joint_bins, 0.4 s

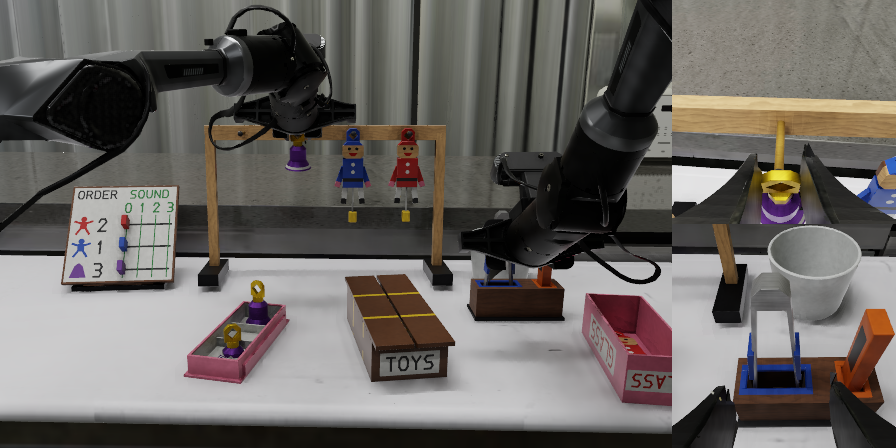R joints 7 106 -47 6 -23 -2, 462 -250 96, 85 5 -52, 6 -100 0, 50. L joints -34 141 -138 49 46 -58, 601 26 231, 90 6 -44, 7 -100 0, 19. Camera -271 -71 323, 97 5 -25, 5 -100 0

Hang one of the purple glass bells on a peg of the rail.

128 128 128 128 128 128 129 128 127 131 129 126 126 35
